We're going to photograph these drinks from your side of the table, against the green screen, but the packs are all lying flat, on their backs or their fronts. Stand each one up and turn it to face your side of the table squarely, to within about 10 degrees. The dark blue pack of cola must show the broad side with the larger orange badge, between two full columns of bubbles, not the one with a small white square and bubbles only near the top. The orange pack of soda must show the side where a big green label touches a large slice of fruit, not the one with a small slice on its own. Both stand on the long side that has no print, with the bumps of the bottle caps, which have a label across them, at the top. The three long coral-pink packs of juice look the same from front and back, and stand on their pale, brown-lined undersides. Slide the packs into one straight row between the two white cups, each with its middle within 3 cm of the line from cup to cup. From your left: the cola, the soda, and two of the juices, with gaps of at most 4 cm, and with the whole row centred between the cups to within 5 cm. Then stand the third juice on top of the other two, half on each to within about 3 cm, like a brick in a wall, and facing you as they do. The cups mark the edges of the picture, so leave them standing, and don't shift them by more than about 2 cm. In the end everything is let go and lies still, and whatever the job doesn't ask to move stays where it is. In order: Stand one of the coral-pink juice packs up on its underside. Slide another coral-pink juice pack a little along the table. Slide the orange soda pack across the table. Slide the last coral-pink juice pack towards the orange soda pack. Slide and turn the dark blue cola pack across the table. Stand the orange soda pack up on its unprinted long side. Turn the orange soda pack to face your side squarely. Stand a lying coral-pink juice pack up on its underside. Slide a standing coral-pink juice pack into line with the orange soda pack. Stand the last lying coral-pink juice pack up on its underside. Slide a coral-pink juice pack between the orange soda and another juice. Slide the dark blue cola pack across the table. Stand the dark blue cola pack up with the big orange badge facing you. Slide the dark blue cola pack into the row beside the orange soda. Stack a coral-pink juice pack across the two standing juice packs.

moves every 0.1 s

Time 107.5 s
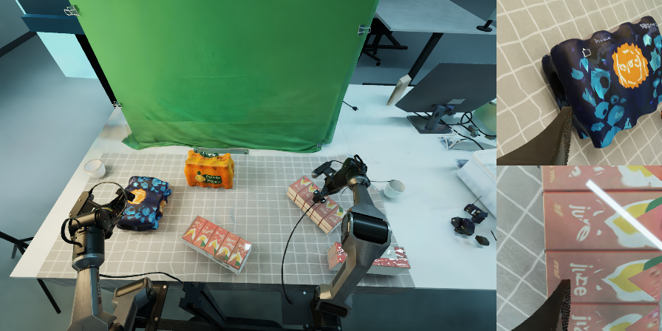C551 R585700374487598515578501563100 L398674338478579557547457577100

hold
hold
hold
hold
R499508499498500503500
R499517498496500506500
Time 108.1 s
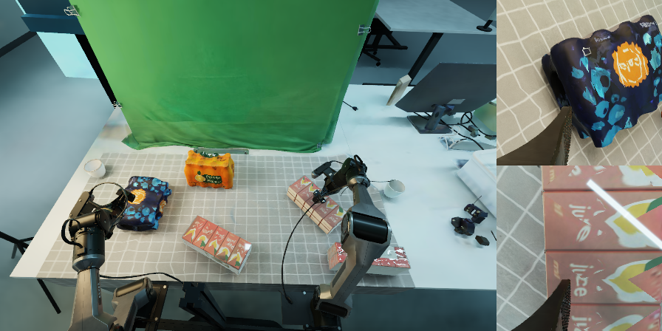C551 R585702374487598513578502563100 L398674338478579558547457577100

R497518498494500509500
R498514498492500511500
R495507495495500509500
R492502493498500505500
R489500491
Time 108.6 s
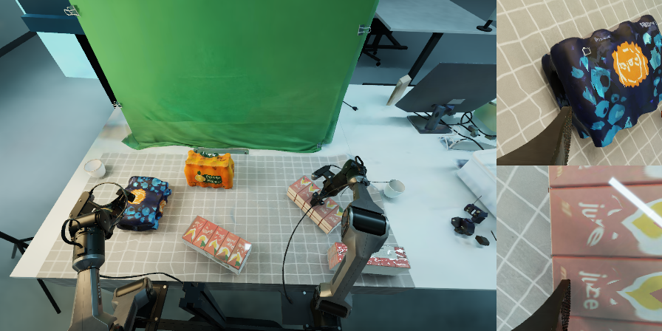C551 R583707372477597506577514562100 L398674338478579558547457577100

R489499490
R491498494
R494500498
R495503500
R495504500
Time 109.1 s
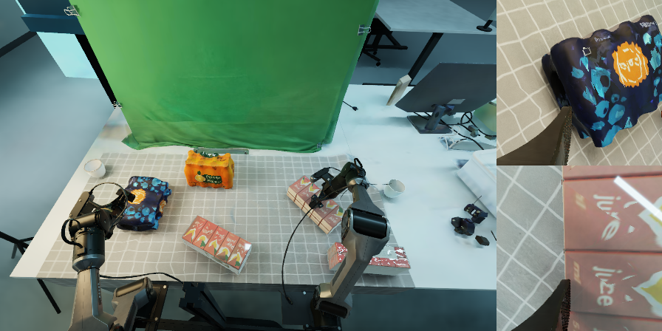C551 R582707370477597506577515562100 L398674338478579558547457577100

R495507499
R496510499
R496511500
R496510500
R496510500
R496510500
R496510500
R496510500
R496510500
R496510500
R496510500
R496510499
R496510500
R496510500
R496510499
R496510499
R496511499
R496512499
R496512499
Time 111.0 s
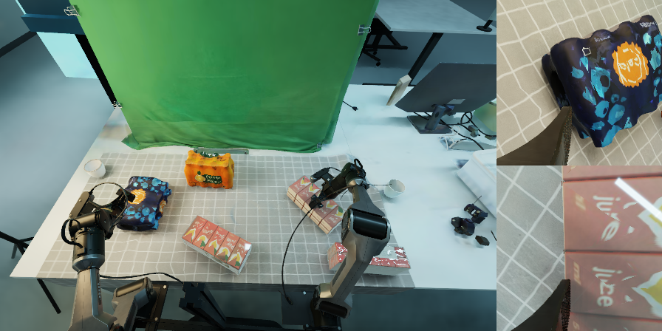C551 R582707370477597507577514562100 L398674338478579558547457577100

R496512500
R496511500
R496511499
R496512499
R496512500
R496511500
R496511499
R496511499
R496512500
R496512500
R496511499
R496511499
R494512498499499501495
R492512496499499501495
R490512494499500501494
R488512492
R487511491501499499495
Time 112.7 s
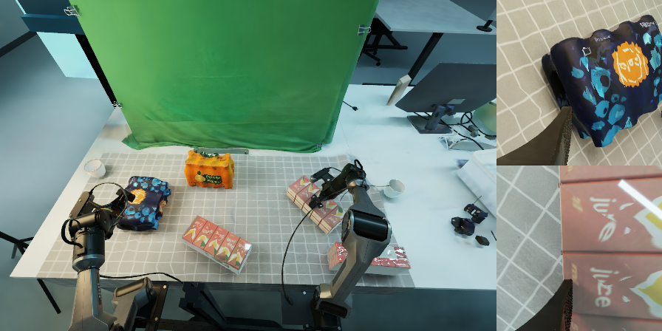C551 R582707370478597510578512561096 L398674338478579558547457577100

R486510491502499496500
R485510490503498494505
R485509490503498493500
R485509489504497492500
R485508489504497491500
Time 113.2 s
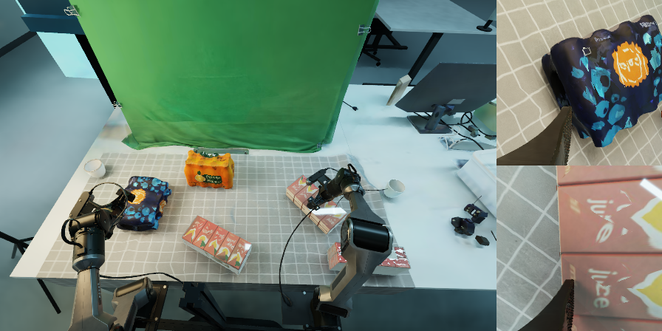C551 R579705369488598519579498561094 L398674338478579558547457577100

R485508489505497490504
R485508488505498489500
R486508488506497489500
R486507488506497488500
R486507487507497487500
